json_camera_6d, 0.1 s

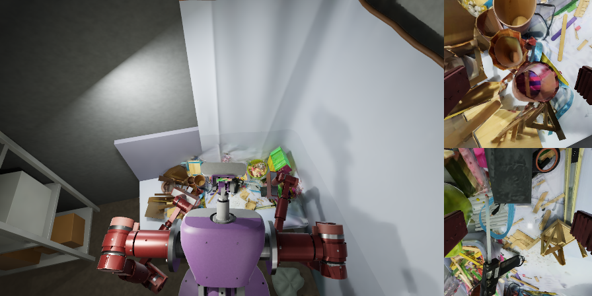R 309 287 1604, -11 40 91, -5 91 -41, 92. L -207 301 1517, 11 8 99, 89 43 -14, 92. Camera 1631, -1 -56 -83
{"right": {"position": [0.309, 0.287, 1.604], "rotation": [0.992, 0.090, 0.084, -0.048, 0.911, -0.410], "gripper": 0.092}, "left": {"position": [-0.207, 0.301, 1.517], "rotation": [0.441, -0.897, 0.024, 0.891, 0.434, -0.138], "gripper": 0.092}}

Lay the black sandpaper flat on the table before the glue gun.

{"right": {"position": [0.308, 0.294, 1.650], "rotation": [0.984, 0.171, 0.044, -0.139, 0.906, -0.399], "gripper": 0.092}, "left": {"position": [-0.182, 0.286, 1.530], "rotation": [0.519, -0.851, 0.080, 0.849, 0.502, -0.162], "gripper": 0.092}}
